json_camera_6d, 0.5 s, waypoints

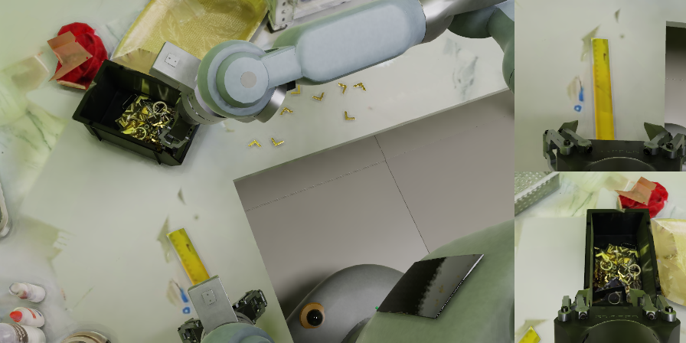R -149 -80 918, -42 11 90, 39 -88 29, 57. L -61 225 895, -13 3 99, 91 -40 13, 95. Camera 978, 0 -31 -95
{"right": {"position": [-0.149, -0.080, 0.918], "rotation": [-0.821, -0.470, -0.325, 0.387, -0.875, 0.290], "gripper": 0.057}, "left": {"position": [-0.061, 0.225, 0.895], "rotation": [-0.402, -0.915, -0.028, 0.906, -0.402, 0.131], "gripper": 0.095}}

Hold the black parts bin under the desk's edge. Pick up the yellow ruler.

{"right": {"position": [-0.217, -0.077, 0.913], "rotation": [-0.850, -0.455, -0.266, 0.381, -0.879, 0.288], "gripper": 0.055}, "left": {"position": [-0.062, 0.225, 0.895], "rotation": [-0.402, -0.915, -0.027, 0.906, -0.402, 0.131], "gripper": 0.095}}
